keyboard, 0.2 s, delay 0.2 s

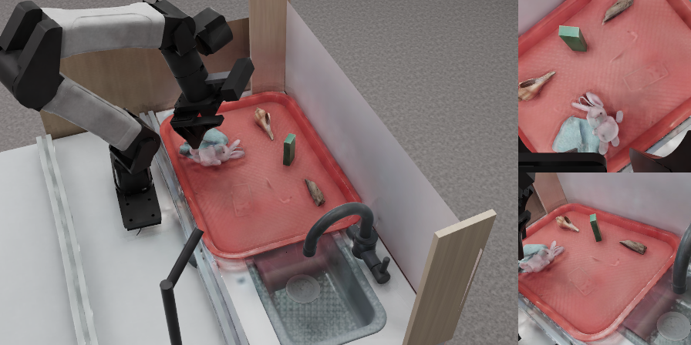R -113 821 925, 35 93 -7, -30 4 -95, 68. Camera 904, 0 71 70, 100 0 0

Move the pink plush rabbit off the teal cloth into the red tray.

> d6 f11 w1 x1
